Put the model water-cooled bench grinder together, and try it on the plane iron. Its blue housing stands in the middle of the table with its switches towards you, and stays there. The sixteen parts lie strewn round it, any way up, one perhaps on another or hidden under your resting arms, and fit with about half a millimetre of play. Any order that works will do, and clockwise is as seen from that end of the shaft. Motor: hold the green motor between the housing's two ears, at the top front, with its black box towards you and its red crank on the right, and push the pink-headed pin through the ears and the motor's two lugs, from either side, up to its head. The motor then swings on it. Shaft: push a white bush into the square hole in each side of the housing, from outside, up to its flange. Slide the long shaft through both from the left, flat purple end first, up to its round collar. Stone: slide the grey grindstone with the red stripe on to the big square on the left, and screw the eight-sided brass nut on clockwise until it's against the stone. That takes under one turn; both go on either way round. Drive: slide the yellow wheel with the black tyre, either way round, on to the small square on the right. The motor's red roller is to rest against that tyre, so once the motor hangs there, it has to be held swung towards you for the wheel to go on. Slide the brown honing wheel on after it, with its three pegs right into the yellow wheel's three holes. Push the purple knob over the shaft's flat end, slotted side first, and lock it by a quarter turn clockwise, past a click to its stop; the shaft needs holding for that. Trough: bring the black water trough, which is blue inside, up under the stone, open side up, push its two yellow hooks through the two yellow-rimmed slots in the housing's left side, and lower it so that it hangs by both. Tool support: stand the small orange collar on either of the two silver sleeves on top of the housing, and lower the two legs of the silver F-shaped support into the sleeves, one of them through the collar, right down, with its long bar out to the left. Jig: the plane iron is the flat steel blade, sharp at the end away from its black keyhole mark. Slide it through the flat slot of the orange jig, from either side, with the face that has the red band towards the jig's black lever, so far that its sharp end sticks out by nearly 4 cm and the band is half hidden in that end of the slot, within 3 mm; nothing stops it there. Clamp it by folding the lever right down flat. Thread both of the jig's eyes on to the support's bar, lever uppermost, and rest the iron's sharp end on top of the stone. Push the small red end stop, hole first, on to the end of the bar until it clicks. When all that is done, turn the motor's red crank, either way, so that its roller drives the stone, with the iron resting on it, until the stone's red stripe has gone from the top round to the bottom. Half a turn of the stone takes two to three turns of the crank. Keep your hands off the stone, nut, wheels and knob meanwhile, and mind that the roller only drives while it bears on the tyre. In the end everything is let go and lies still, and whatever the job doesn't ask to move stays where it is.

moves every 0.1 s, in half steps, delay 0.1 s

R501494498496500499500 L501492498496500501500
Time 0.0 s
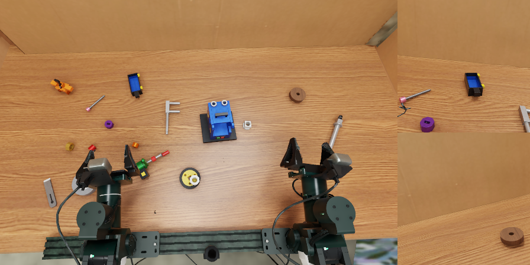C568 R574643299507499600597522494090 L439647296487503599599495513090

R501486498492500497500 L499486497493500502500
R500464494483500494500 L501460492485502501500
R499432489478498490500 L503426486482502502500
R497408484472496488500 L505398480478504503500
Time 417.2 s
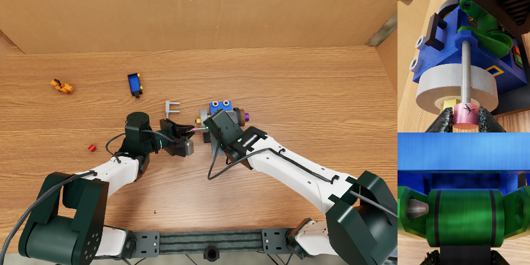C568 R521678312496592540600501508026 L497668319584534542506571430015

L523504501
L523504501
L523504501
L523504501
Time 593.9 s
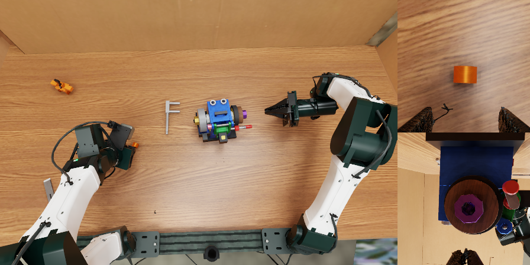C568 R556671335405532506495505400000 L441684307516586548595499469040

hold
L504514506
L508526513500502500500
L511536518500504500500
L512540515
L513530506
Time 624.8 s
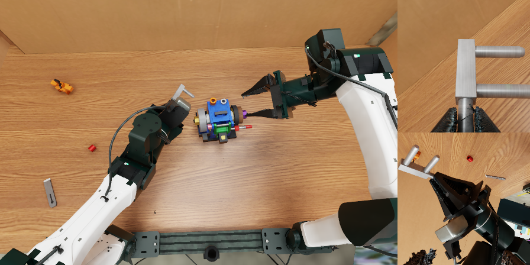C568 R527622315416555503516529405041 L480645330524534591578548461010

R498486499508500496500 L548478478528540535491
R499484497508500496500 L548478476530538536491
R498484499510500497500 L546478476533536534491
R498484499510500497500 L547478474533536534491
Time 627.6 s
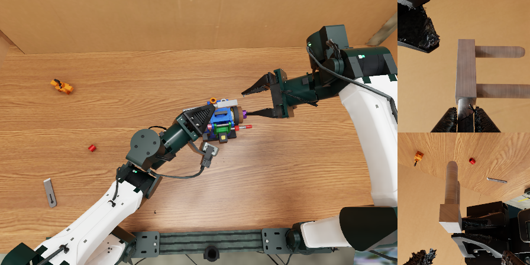C568 R527620315418557505515531406041 L509624315575495566482594529010

L510510484
L507510486
L506510487
L506510487
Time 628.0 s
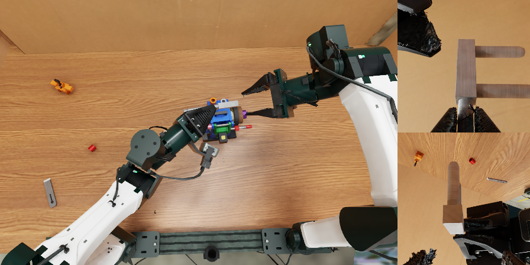C568 R527620315418557505515531406041 L509624314576495565480593531010

L506506489
L503502492
L501500496
hold
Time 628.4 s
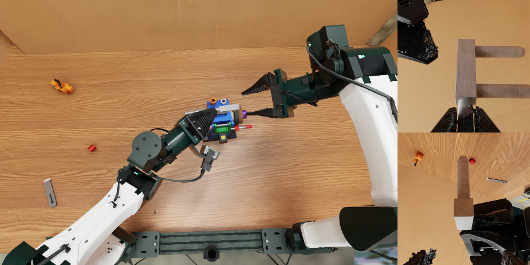C568 R527620315418557505515531406041 L510625313577495564480593530010

hold
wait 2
R491508501
R480518502502500501500
R475526500502500501500
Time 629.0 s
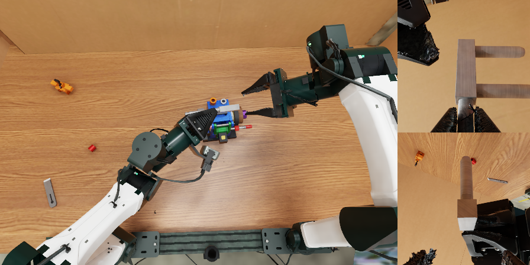C568 R527620316418556506515533407041 L510625313577495564481593531010

R474536491496502501500
R476532490494502500500
R478530490492502499500
R482526492492502497500
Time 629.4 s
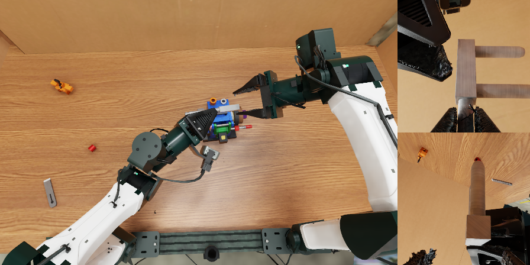C568 R522623317417555507516537408041 L510625313577495564481593530010

R486526491492502497500
R488524492493504496500
R488524492495504496500
R488524492495502496500
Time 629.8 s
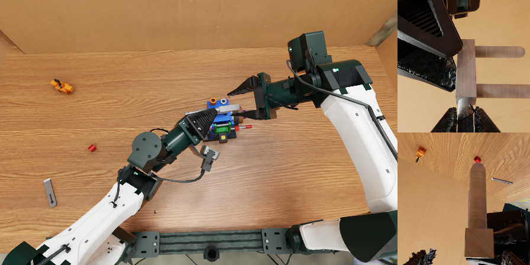C568 R519625317416554507515536408041 L510625313577495564481593530010

R490526492495502496500
R494524494495502496500
R498522493495502496500
R503518492495502496500
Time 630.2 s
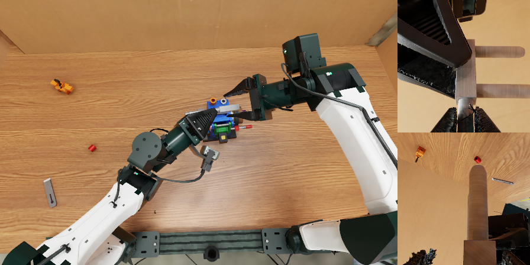C568 R517626317416554507515535408041 L510625313577495564481593530010

R503516492
R502516494
R502516494
R502514494
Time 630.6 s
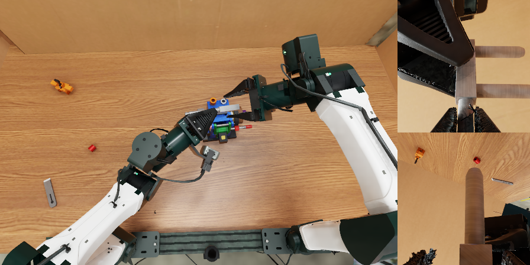C568 R517627316416554507515534407041 L510625313577495564481593530010

R501508496
hold
hold
hold
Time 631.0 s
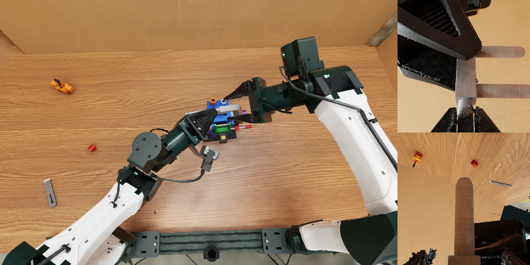C568 R517628316417556506515533407041 L510625313577495564481593530010

hold
hold
R500500500500500500460
R500500500500500500460
R500500500500500500483
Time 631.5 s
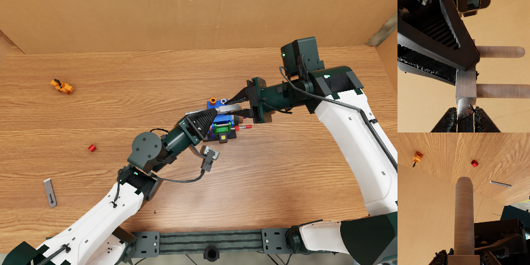C568 R517628316417556506515533407016 L510625313577495564481593530010

R498500499500500500487
R498500499500500500487
R498500499500500500487
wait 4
L500498500500500500514
L500498500500500500512
L500498500500500500508
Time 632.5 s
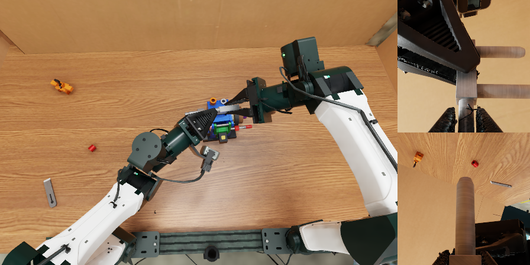C568 R517628316417556507515533407014 L510625313577495564481593531016

hold
R504498501
R504498501
R504498501 L491504497
L480504491
L472506484
L469508479
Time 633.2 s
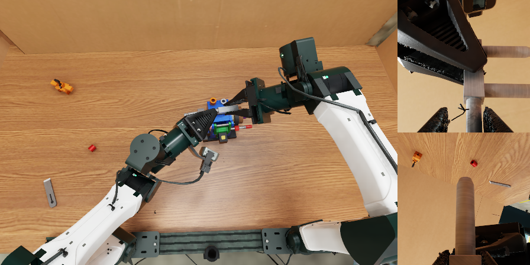C568 R517628315417556506515533407014 L509624312577494563482593531021

L469510479
L473510480
L476512483
L479514488
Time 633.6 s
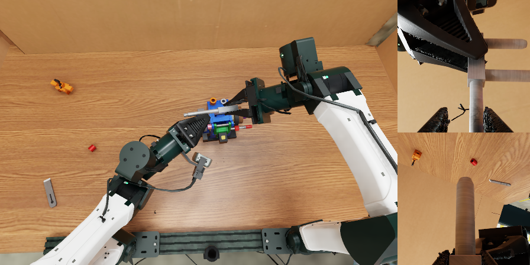C568 R516628315417555506515533407014 L505623308577493563482593532021

L480520491493498502500
L482520492493498502500
L480518491495498502500
L481518494
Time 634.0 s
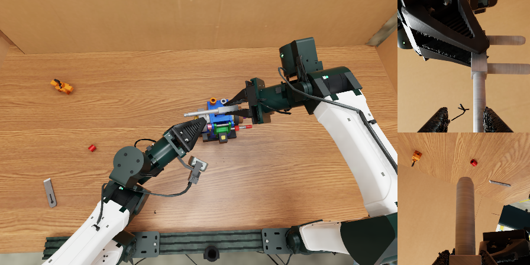C568 R517628315417556506515533407014 L502623305577492563483593533021

L486518497
L491518501495500502500
L492520504493498502500
L492520504493498502500
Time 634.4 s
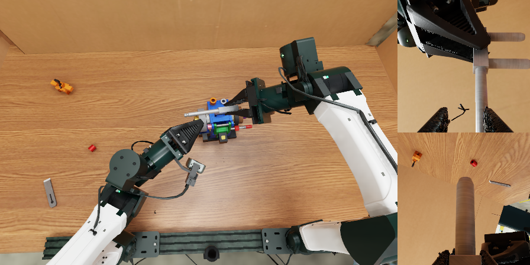C568 R517628315417556506515533407014 L501623305577492563483593533021

L495516502
L497508501
L497504501
hold
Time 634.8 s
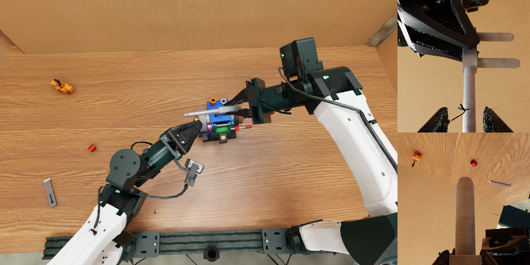C568 R517628315417556506515533407014 L500625305577494564482593531021

hold
hold
hold
R499500510498500499490 L498500506496498499500
R497500520495502496490 L496500511492496497500
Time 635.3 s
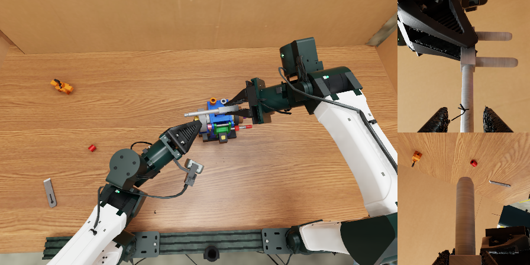C568 R517628315417556506515533407014 L500625305577495564482594530021

R492502548489502494490 L490498530486490491500
R490512571484504490490 L484494545481484487500
R492528586480506489490 L481492561474480483500
R495536589479506487490 L477480568474476478500
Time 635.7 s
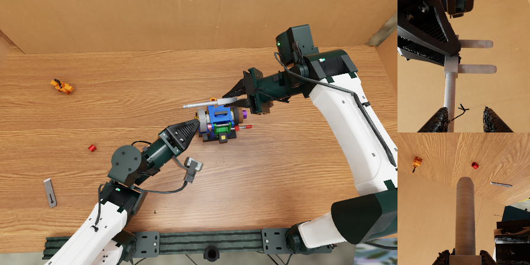C568 R516628322419559503516526405014 L499629308575500567483597519021

R498532573483506488490 L479474562480478478500
R499542571483506488490 L474478563480476478500
R499550570479506487490 L470482568476472477500
R499548559482506490490 L475482559481476481500
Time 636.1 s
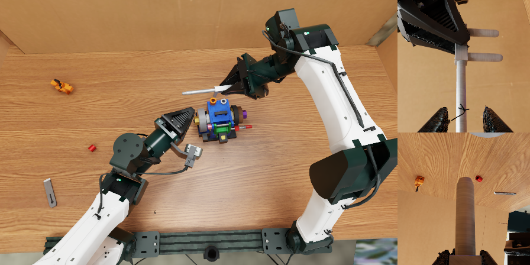C568 R515632333423564498515515402014 L495630316567504574490599503021

R500564551482506490490 L470480562481474476505
R501570540482504490490 L466484569477470475505
R499570534484504490490 L458488579474466472500
R500570523488504492490 L456488580475464468500
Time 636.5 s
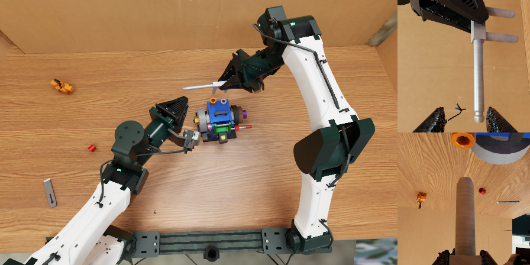C568 R515640341426567494514506401014 L491632325558510581500599488025

R498552512491502495490 L451490581476462466500
R492540504492502497490 L450494578476460466500
R494536500492500497490 L446494577478460467500
R494532498491500497490 L444494576480458466500
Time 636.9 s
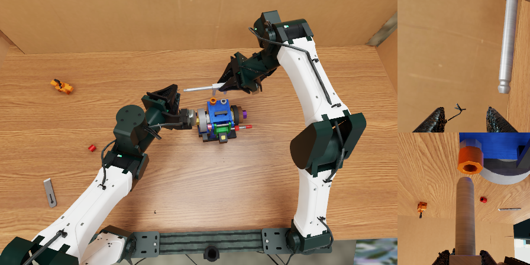C568 R516645343428569493514505401014 L485634334547516587515595474025

R492526497492500497490 L441496573480458466500
R492526497492500499490 L439500572482458466500
R492526497492500499490 L438500570485456465505
R492526497492500499490 L436502569485456465505
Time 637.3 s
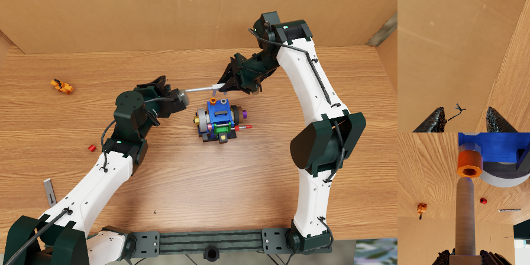C568 R516646343428569493514504401014 L475638345529524593538586466026

R494524500494500500490 L436504565486456466500
R496520501 L434504564489454464500
R496510499 L432506561491454465500
L431508561493452466500
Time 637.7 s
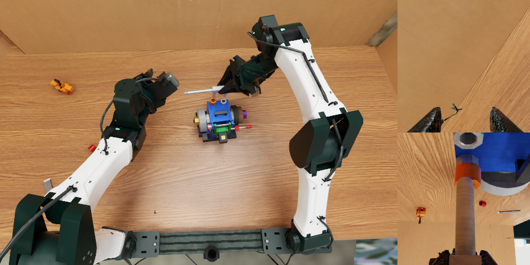C568 R516649343428569491513501401014 L466643354514531594558574467029

L427510558494452468500
L426510555494452468500
L424512550496450469505
L424512550500450468505
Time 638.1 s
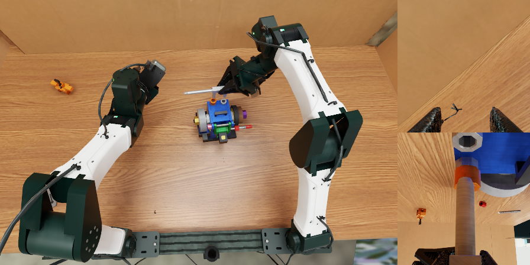C568 R516650343428569491513501401014 L455648361497538592575561477030

L423514545502448469500
L420518542502448471500
L419518540503448472500
L417518539505446472500
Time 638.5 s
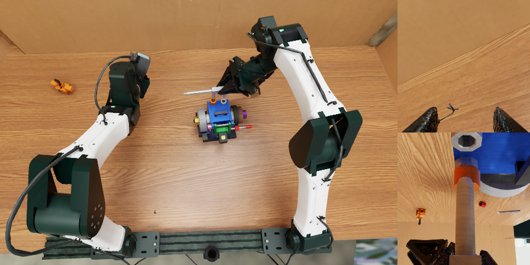C568 R515650343428569491513501401014 L443654366481543588587548495034

L416520535507446475500
L417520531507446475500
L416522528508446477500
L415522526512444479500
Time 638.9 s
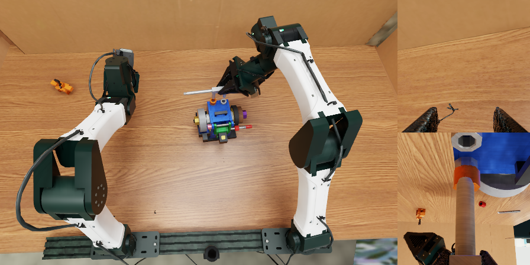C568 R515650343428569491513501401014 L431660370466548581592536517034

L414524521513444479500
L414526517513444481500
L413526514514444484500
L413526512516442484500
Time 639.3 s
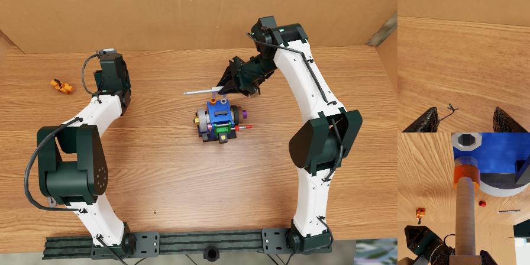C568 R515650343428569491513501401014 L420666371453551572588526539034

L415528507517442487500
L414530504518442489500
L413530500520442492500
L413530495522442493500
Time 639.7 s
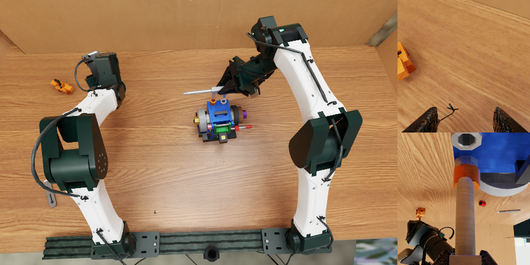C568 R515650343428569491513500401014 L406674371438553557574516565034

L437516498518458498500
L444514496517460500500
L450512498515464501500
L450514498514464503500
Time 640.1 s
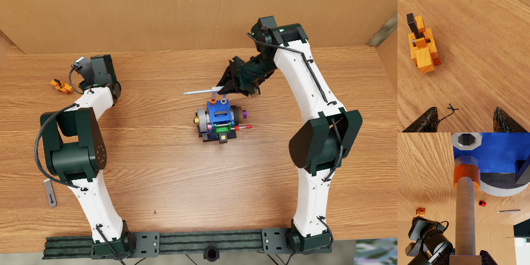C568 R515650343428569491513500401014 L397678369429553547559508581034

L458512498509472503500
L463508498509474505500
L466506499509478505500
L468506500509478505500
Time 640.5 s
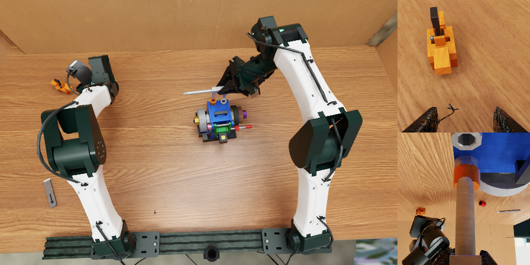C568 R515650343428569491513500401014 L392681368424552540548503588034

L469508498507480504500
L473506499506482506500
L477504500504486506500
L477504500504486506500
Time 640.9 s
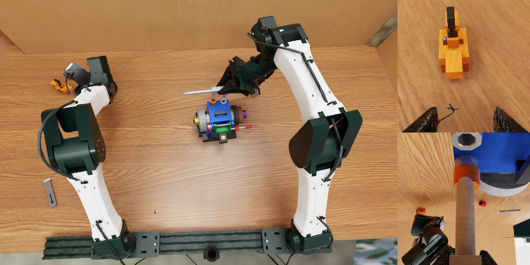C568 R515650343428569491513500401014 L388683367422551535541500591034

L477504500504486506500
L478504501502486507500
L484504503500490506500
L488500504500492506500
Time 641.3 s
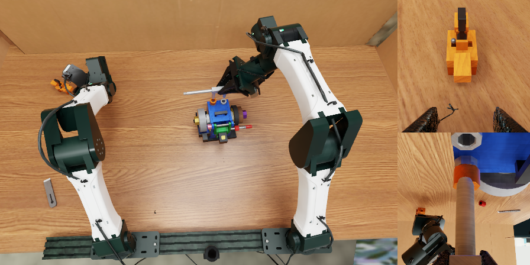C568 R515650343428569491513500401014 L387684366421551533537498593034

L489498507502494507500
L489498507502494507500
L489498507500496506500
L490498503500496506500
